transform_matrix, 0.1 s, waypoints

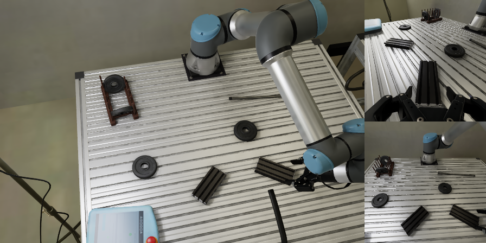R 601 162 40, -42 -57 -70, -80 60 0, 79. Camera 997 -316 1126, -53 12 -84, 22 98 0
matrix: -0.418 -0.803 -0.424 0.601 -0.566 0.596 -0.570 0.162 0.711 0.002 -0.703 0.040; gripper: 0.079

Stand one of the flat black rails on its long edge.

matrix: -0.416 -0.806 -0.420 0.594 -0.567 0.591 -0.574 0.151 0.711 -0.001 -0.703 0.022; gripper: 0.080
